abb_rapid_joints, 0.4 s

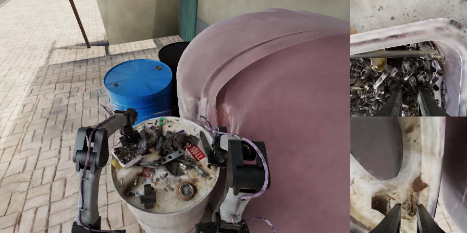R joints -8 98 52 -39 -1 3, 290 -290 26, 9 0 -100, -20 -98 -1, 14. L joints -13 132 105 -64 2 -42, 425 144 36, -2 -3 -100, 47 -88 2, 15. Camera -128 -63 834, 70 -4 -72, -7 -100 -2
T_ROB_R: MoveAbsJ [-8.3,98.0,52.1,-38.6,-0.6,3.3], vmax, fine, tool0;
T_ROB_R: g_MoveTo 14.4;
T_ROB_L: MoveAbsJ [-13.2,132.0,104.8,-63.8,2.3,-41.5], vmax, fine, tool0;
T_ROB_L: g_MoveTo 15.0;

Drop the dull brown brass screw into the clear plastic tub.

T_ROB_R: MoveAbsJ [-8.4,100.3,52.3,-37.8,-1.6,3.5], vmax, fine, tool0;
T_ROB_R: g_MoveTo 14.3;
T_ROB_L: MoveAbsJ [-13.3,132.1,104.8,-64.2,1.9,-41.5], vmax, fine, tool0;
T_ROB_L: g_MoveTo 12.1;
